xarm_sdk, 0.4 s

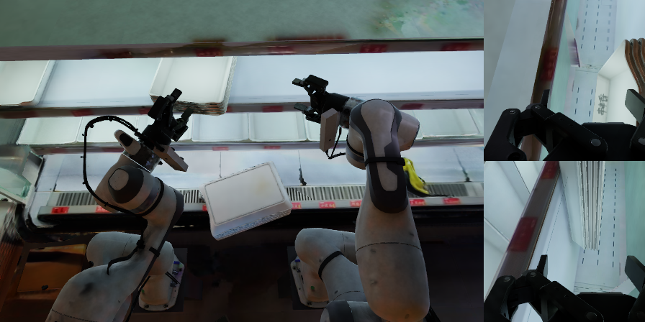R 422 -188 547, 62 74 -25, 17 19 97, 88. L 360 126 599, 81 -56 20, 13 -16 -98, 88. Camera -149 -26 1181, 47 0 -88, -2 -100 -1
right.set_servo_cartesian([421.8, -188.3, 547.2, 104.7, -0.6, 139.8])
right.set_gripper_position(850)
left.set_servo_cartesian([360.2, 125.5, 599.0, -78.5, -2.9, -125.3])
left.set_gripper_position(850)

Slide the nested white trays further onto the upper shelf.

right.set_servo_cartesian([421.9, -188.5, 547.2, 104.7, -0.6, 139.8])
left.set_servo_cartesian([371.6, 127.1, 569.0, -83.0, -0.9, -124.5])
